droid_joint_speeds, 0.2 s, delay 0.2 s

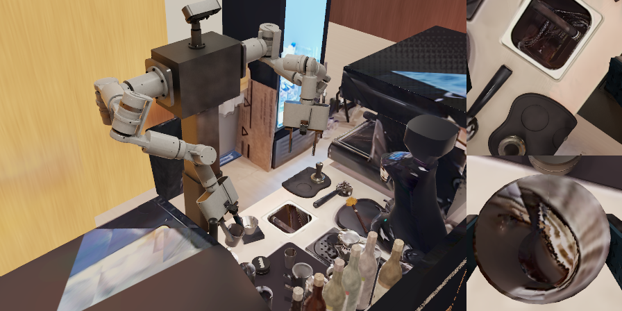R joints 7 72 -30 -90 69 46 69, 499 -248 118, 45 16 -88, 30 -95 -2, 61. L joints 4 98 -34 -72 -69 107 -17, 474 107 287, 14 -20 -97, -82 -58 0, 78. Torso joints 340. Base. Camera 1412 -1075 1282, -62 55 -56, 67 75 0

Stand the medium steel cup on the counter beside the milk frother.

[-0.22, 0.23, 0.15, -0.12, -0.31, 0.86, 1.04, 0.78, 0.00, 0.00, 0.00, 0.00, 0.00, 0.00, 0.00, 0.17, 0.000, 0.000, 0.000, 0.00]
